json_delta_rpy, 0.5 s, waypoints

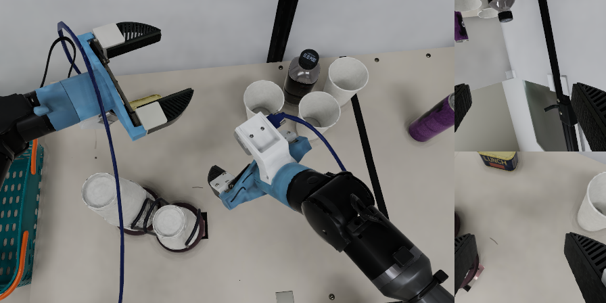R 336 -77 177, 53 38 -76, 51 -86 -7, 85. L 456 20 304, 45 -86 -24, 89 40 21, 95. Camera 166 -40 720, 32 -3 -95, -11 -99 -1

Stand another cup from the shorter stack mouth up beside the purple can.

{"right": {"position": {"x": -109.6, "y": 115.4, "z": -13.6}, "rotation": {"roll": -4.1, "pitch": 0.0, "yaw": 26.3}, "grip": 0.90}, "left": {"position": {"x": 0.7, "y": -0.1, "z": 0.2}, "rotation": {"roll": -0.1, "pitch": 0.1, "yaw": 0.0}, "grip": 1.00}}
